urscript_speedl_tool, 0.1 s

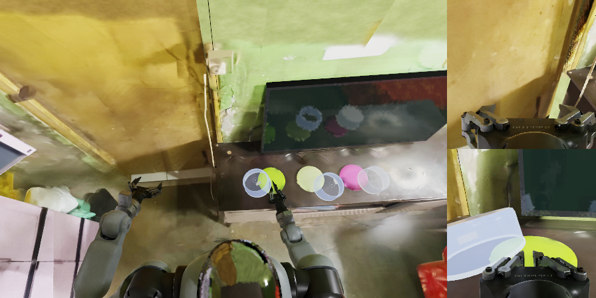R 237 1313 426, -20 23 95, 98 1 20, 14. L -342 1103 376, 18 60 78, 97 0 -23, 102. Camera 1336, -1 90 43, 100 1 0

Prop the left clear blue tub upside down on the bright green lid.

speedl(in_tool([-0.008, 0.023, -0.082, -0.01, -0.31, -0.01]), a=5) # right
rq_move(218) # right
speedl(in_tool([0.000, 0.000, 0.000, 0.00, 0.00, 0.00]), a=5) # left
rq_move(0) # left
